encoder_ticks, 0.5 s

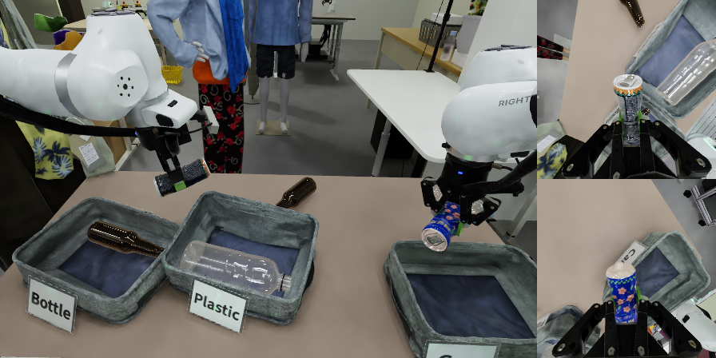R joints 13 -17 -5 -138 -5 119 57, 429 -379 141, -5 -8 -100, -71 -70 9, 39. L joints -1 -6 -16 -125 -5 129 48, 517 201 176, 15 -12 -98, -89 -46 -8, 26. Camera -46 7 580, 82 -1 -57, 0 -100 2
2201,1857,1990,473,1992,3401,2700,39,2032,1975,1865,626,1988,3512,2597,26

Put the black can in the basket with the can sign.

2170,1754,1947,363,1941,3403,2584,0,1992,1987,1811,627,1994,3533,2419,26
